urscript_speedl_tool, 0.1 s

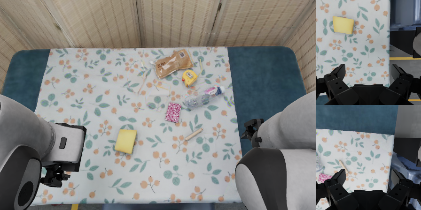R 240 581 96, -1 100 -2, 6 -1 -100, 85. L -244 567 83, -2 100 -2, -5 -2 -100, 85. Camera 863, -1 92 38, 100 1 0

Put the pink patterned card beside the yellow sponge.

speedl(in_tool([-0.080, -0.213, 0.126, 0.04, 0.03, -0.94]), a=5) # right
rq_move(0) # right
speedl(in_tool([0.000, 0.000, 0.000, 0.00, 0.00, 0.00]), a=5) # left
rq_move(0) # left
